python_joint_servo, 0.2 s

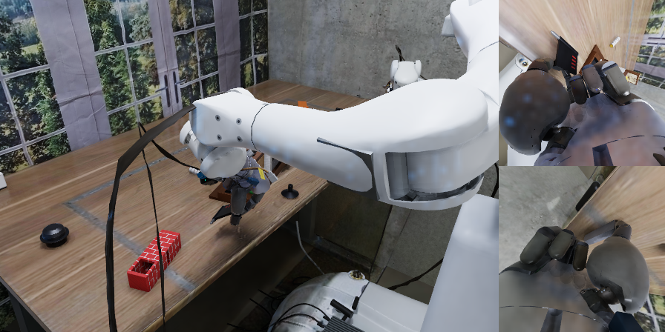R joints -73 -9 14 -117 -98 -59 60, 326 -555 16, 1 -1 -100, 13 99 -1, 74, tips -79 -119 230, -81 -209 230, -38 -144 129, -10 -143 128, 2 -156 117. L joints 84 70 -18 -110 110 -57 45, 356 334 62, 44 14 -89, 28 -96 -1, 20, tips -61 149 220, -61 179 222, -30 148 125, -9 148 127, 6 160 114. Camera -58 863 550, 51 -71 -48, -81 -58 0
right.servo_j([-1.271, -0.150, 0.250, -2.036, -1.712, -1.029, 1.040])
right.gripper.move(0.074)
right.move_thumb(-0.079, -0.119, 0.230)
right.move_index(-0.081, -0.209, 0.230)
right.move_middle(-0.038, -0.144, 0.129)
right.move_ring(-0.010, -0.143, 0.128)
right.move_little(0.002, -0.156, 0.117)
left.servo_j([1.459, 1.223, -0.320, -1.914, 1.924, -0.987, 0.787])
left.gripper.move(0.020)
left.move_thumb(-0.061, 0.149, 0.220)
left.move_index(-0.061, 0.179, 0.222)
left.move_middle(-0.030, 0.148, 0.125)
left.move_ring(-0.009, 0.148, 0.127)
left.move_little(0.006, 0.160, 0.114)

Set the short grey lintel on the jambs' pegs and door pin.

right.servo_j([-1.266, -0.144, 0.265, -2.062, -1.760, -1.005, 1.090])
right.gripper.move(0.059)
right.move_thumb(-0.080, -0.118, 0.230)
left.gripper.move(0.005)
left.move_index(-0.061, 0.178, 0.222)
